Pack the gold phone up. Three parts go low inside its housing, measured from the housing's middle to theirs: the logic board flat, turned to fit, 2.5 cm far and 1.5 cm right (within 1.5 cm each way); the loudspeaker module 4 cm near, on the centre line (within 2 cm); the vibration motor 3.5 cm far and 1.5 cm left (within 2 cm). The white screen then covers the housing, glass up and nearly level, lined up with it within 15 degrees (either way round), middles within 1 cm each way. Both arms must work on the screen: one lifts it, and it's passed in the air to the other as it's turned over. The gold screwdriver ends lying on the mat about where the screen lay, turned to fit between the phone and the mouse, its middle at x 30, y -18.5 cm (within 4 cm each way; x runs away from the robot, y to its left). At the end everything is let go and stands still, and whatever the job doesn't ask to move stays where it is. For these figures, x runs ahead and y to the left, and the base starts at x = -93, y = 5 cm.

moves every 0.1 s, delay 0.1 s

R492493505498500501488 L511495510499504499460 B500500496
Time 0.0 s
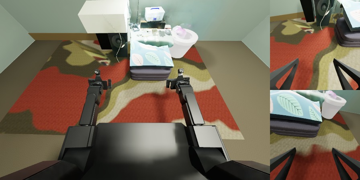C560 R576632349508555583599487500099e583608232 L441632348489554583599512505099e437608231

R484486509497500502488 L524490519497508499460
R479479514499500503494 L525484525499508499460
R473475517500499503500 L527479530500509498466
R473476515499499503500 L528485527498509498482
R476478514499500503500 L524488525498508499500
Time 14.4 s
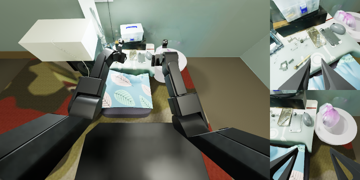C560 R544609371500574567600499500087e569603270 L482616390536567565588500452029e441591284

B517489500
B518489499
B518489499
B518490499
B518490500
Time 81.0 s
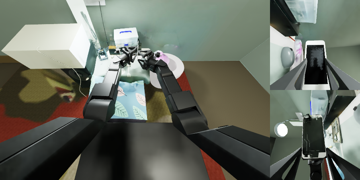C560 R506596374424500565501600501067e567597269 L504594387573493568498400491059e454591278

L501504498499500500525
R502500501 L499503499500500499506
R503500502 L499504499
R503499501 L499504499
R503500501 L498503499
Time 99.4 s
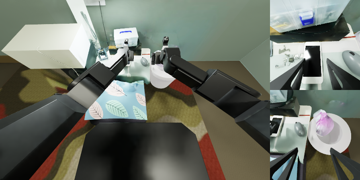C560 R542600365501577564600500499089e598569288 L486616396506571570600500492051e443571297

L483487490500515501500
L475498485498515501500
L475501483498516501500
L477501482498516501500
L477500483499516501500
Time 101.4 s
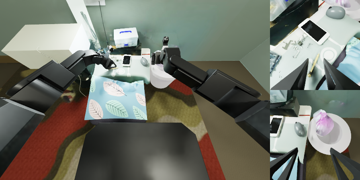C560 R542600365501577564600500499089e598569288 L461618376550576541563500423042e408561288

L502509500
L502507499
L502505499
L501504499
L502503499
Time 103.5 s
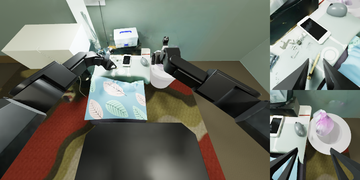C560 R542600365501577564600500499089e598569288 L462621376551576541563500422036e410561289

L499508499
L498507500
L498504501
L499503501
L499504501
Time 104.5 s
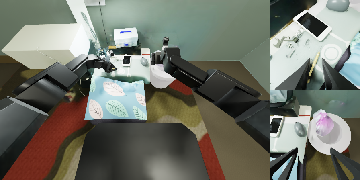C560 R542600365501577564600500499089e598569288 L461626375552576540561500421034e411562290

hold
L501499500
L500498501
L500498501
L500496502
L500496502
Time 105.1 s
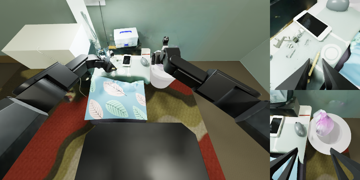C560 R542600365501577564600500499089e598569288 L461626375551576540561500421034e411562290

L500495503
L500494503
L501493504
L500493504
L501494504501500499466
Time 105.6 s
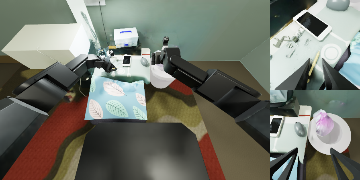C560 R542600365501577564600500499089e598569288 L461626375551577539561500421034e411562290

L500494504501500499466
L499483504501500499481
L499472502501499499494
L503466504502499499494
L504464506504498498494
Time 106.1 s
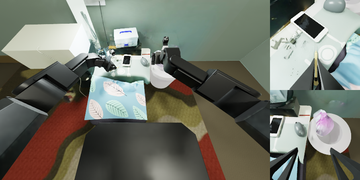C560 R542600365501577564600500499089e598569288 L464622374551577537560498420007e411562289

L511476509503490499494
L521483510502484499494
L535491505501485497494
L546492506502486496494
L548490508503487497494
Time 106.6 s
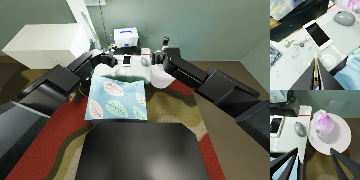C560 R542600365501577564600500499089e598569288 L468617378538578550579501439007e413566287

L543489509502486497494
L537491510501484497494
L538493510501484497494
L539494509501484497494e546513507
L538496509500484498494e549510508
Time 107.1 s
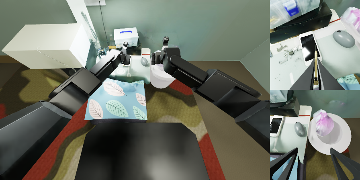C560 R542600365501577564600500499089e598569288 L487615384521576562594503465007e431574291

L533501508499483497494
L525502508499485498494
L516499508499489499494
L509499510500492499494
L506497513501493499494
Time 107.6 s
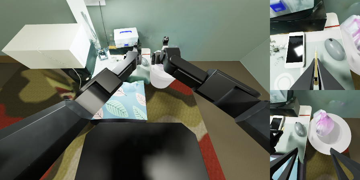C560 R542600365501577564600500499089e598569288 L502618385508577564599501487007e451577294

L504496512501493500494
L503496510501496500494
L500496508
L495497509
L496497508
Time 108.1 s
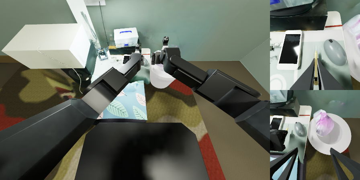C560 R542600365501577564600500499089e598569288 L504622386503577564600502494007e458576295

L498497507
L500496507e499492506
L501495506e498492506
L497490508
L495487509
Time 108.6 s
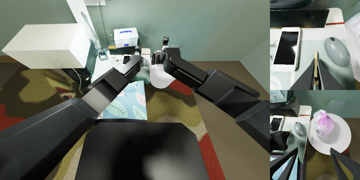C560 R542600365501577564600500499089e598569288 L504625386504577564600500494007e458576295

L495488509
L497487509
L497488509
L496488509
L495488509
L496488509
L496488509
L496488509
L496488509
L496489508
L497491506
L498497502
L499498501
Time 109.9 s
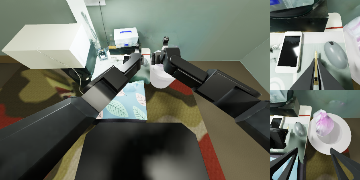C560 R542600365501577564600500499089e598569288 L504622388503576565600500494007e458574296

hold
hold
L500498501
L499498501
L500498501
hold
L500498501
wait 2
L500501501
L500504500
L499505500
L498507499
L498509499
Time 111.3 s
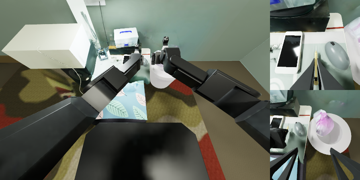C560 R542600365501577564600500499089e598569288 L504623388503576565600500495007e458574296

L498508498
L499506497
L501504498
L501504498
L501504497
L501504498
L501504498
L501504498
L501504498
L501503498
L502503497
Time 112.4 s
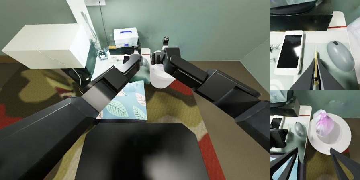C560 R542600365501577564600500499089e598569288 L502624388502576565600501495007e458574296

L502502498
L502502498
L502502497
L502502498
L502502498
L502502497
L502502497
L502502498
L502502498
L502502498
L502502498
L502502498
L502502498
L502502498
L502502497
L503501498500500499514
L502500499500500499512
L502501498500500499509
L502501499
L501502498
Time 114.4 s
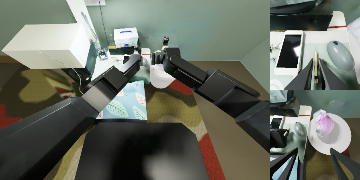C560 R542600365501577564600500499089e598569288 L503624388502576565600501495017e458574296

L501502498
L501490497
L501480496
L501469497
L496467497
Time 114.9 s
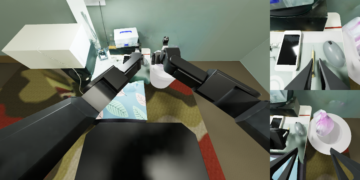C560 R542600365501577564600500499089e598569288 L506620387505577564600498495017e457575296

L484466487503501502540
L478464477503501502540
L479465468503501500528
L481468463502501500508
L491480476502502500500
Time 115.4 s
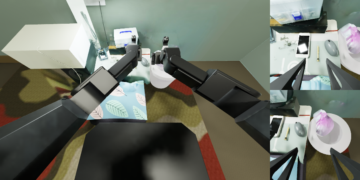C560 R542600365501577564600500499089e598569288 L498603377503577564600500496058e446576294

L497491492503502500500
L498502497
L497504497
L497504497
L497504497
L497504497
L497504497
L497504497
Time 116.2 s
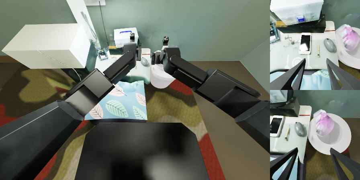C560 R542600365501577564600500499089e598569288 L498598374505576565600499494059e441576293

L496504498
L496502500
L498500501
hold
hold
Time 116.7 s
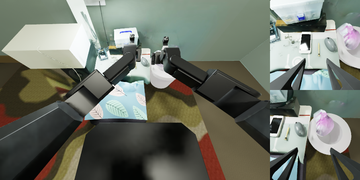C560 R542600365501577564600500499089e598569288 L497600373504576565600500494059e441577292

hold
hold
hold
hold
hold
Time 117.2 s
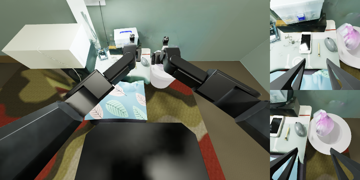C560 R542600365501577564600500499089e598569288 L497599373504576565600500494059e441577292

hold
hold
hold
hold
hold
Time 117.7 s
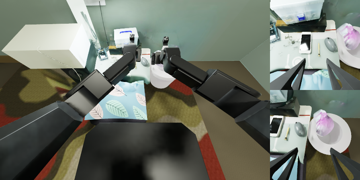C560 R542600365501577564600500499089e598569288 L497599373504576565600500494059e441577292

done
